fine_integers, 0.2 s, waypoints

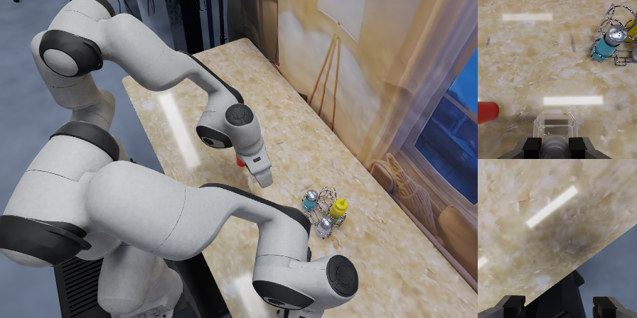R 285 -450 235, -20 17 -96, -64 -76 0, 52. L 422 -56 186, 21 -2 -98, -7 -100 1, 20. Camera 117 -565 1082, 25 52 -82, 90 -44 -1
28472,-45023,23454,-28415,10382,3818,5158,42236,-5579,18586,31091,-1106,3272,2036

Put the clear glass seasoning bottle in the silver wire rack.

28472,-45019,23454,-28417,10378,3819,5194,44213,-8729,18506,31127,-1105,3253,1028
